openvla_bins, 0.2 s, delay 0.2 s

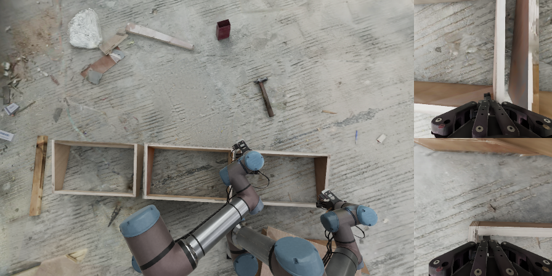R 661 380 1012, 0 18 98, -100 -2 0, 1. L 226 99 998, 11 1 99, -99 -1 11, 0. Camera 1120, 0 -18 -98

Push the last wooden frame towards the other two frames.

128 124 122 128 127 128 0 130 129 119 128 129 128 0
